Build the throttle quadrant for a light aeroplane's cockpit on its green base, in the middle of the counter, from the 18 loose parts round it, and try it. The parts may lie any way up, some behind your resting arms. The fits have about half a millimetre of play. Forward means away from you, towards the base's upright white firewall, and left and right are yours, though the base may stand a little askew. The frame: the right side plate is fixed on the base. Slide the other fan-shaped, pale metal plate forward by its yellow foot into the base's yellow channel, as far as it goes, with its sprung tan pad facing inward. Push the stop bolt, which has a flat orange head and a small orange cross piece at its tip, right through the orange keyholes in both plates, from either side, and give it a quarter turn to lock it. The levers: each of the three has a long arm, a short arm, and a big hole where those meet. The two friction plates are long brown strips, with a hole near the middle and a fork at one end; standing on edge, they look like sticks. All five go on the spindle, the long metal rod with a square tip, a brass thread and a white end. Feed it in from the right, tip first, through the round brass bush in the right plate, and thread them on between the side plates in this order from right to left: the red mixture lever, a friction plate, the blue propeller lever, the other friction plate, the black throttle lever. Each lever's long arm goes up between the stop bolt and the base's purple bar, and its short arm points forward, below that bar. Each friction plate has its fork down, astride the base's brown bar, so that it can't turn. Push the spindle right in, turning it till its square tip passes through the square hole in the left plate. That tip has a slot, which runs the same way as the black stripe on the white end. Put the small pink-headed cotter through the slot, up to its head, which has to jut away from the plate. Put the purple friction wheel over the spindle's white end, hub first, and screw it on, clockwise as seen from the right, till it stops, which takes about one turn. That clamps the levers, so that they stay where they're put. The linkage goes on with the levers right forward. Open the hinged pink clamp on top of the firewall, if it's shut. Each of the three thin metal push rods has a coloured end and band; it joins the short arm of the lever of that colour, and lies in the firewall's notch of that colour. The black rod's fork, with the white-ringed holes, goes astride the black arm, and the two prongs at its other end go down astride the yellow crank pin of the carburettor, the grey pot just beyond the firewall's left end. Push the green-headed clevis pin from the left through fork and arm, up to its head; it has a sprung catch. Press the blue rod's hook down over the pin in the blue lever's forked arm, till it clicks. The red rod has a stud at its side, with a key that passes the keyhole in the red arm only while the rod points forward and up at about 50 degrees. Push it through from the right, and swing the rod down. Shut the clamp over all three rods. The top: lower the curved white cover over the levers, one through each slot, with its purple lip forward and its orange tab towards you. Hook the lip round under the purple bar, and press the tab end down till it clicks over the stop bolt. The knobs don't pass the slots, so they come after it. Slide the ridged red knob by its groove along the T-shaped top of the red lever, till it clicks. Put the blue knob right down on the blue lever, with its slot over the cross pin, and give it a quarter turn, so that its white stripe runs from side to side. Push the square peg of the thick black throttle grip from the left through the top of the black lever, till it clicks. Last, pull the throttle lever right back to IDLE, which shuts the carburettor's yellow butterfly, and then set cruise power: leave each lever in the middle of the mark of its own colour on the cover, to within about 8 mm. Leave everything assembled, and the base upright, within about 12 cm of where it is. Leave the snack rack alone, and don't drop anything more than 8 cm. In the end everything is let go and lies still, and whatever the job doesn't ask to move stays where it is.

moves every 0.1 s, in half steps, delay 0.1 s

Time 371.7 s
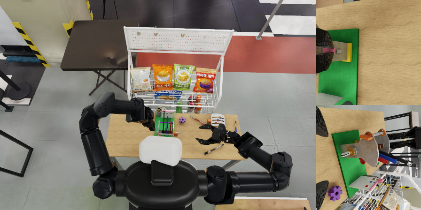C560 R561800375417546532536499593080e632715293 L492804383526597499504500600011e427680351

L512512498
L510510498e495522507
L512510498e493524507
L514510499
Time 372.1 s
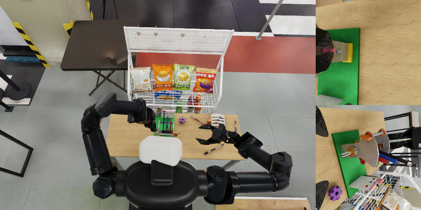C560 R561800375417546532536499593080e632715293 L494806383526597499504500600011e428683352

L510506500
L504504501
hold
hold
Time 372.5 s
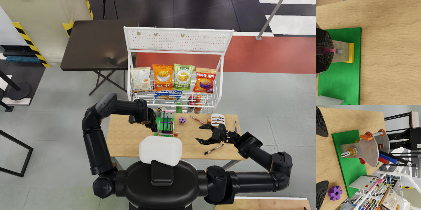C560 R561800375417546532536499593080e632715293 L495807383526597499504500600011e428685353

hold
hold
L502500502504500499490
L500500502506502497490
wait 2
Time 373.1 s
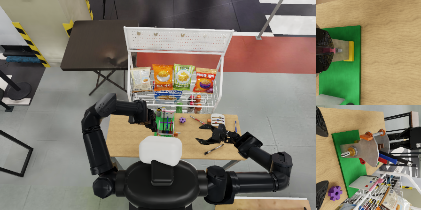C560 R561800375417546532536499593080e632715293 L495807384527596501505497600011e427685353

hold
hold
L500506500
L500512500
L500512500
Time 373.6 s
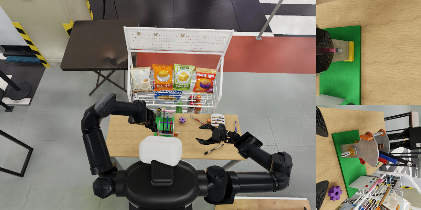C560 R561800375417546532536499593080e632715293 L495808383527596501505497600011e427685353

L500512498
L500514500e492522503
L500512500e491522504
L502512500
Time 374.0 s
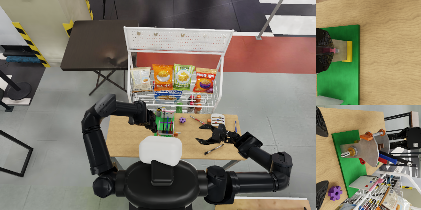C560 R561800375417546532536499593080e632715293 L495810383527596501505497600011e426688353

L500512500
L500510500
L502512500
L502516500
